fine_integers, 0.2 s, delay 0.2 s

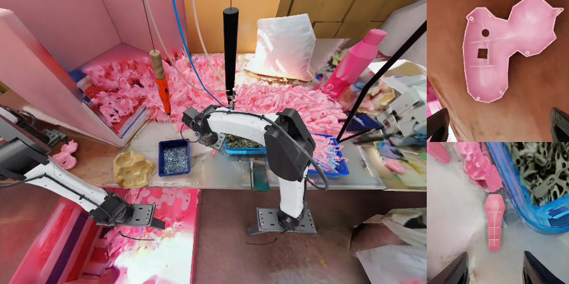R 296 -30 97, 34 -12 -93, -40 -92 -3, 46. L 230 665 114, 10 23 -97, 93 -37 0, 87. Camera -85 -48 663, 56 3 -82, 3 -100 -2
29552,-2974,9683,29752,-6313,5573,4613,22977,66473,11394,-24690,-16784,-3180,8735

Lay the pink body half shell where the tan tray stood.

29546,-3075,8532,29509,-6488,4939,4624,22570,67746,10767,-24368,-17252,-2997,8784
